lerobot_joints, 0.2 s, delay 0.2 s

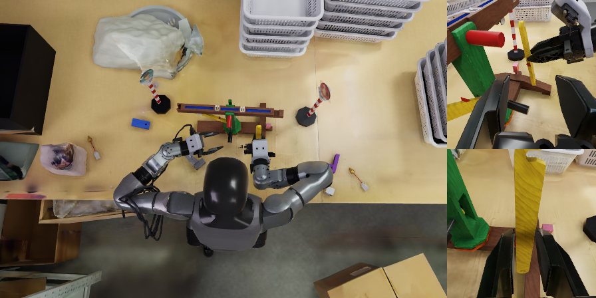R joints -75 -60 104 -46 68 -20 -85, 271 -85 142, 93 9 -37, 12 -99 6, 17. L joints -10 77 -8 -37 -60 5 -31, 227 53 203, 35 -92 -17, -94 -33 -10, 42. Camera -48 9 1340, 21 2 -98, 10 -100 0
{"right_j1.pos": -75.4, "right_j2.pos": -59.8, "right_j3.pos": 104.1, "right_j4.pos": -45.8, "right_j5.pos": 68.2, "right_j6.pos": -20.0, "right_j7.pos": -85.1, "right_grip.pos": 21, "left_j1.pos": -9.6, "left_j2.pos": 76.6, "left_j3.pos": -7.9, "left_j4.pos": -36.8, "left_j5.pos": -59.7, "left_j6.pos": 4.8, "left_j7.pos": -30.9, "left_grip.pos": 51}

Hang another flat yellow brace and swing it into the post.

{"right_j1.pos": -56.3, "right_j2.pos": -45.5, "right_j3.pos": 80.9, "right_j4.pos": -39.3, "right_j5.pos": 60.4, "right_j6.pos": -1.2, "right_j7.pos": -91.8, "right_grip.pos": 0, "left_j1.pos": -9.2, "left_j2.pos": 77.2, "left_j3.pos": -6.8, "left_j4.pos": -36.2, "left_j5.pos": -60.1, "left_j6.pos": 4.6, "left_j7.pos": -30.9, "left_grip.pos": 52}
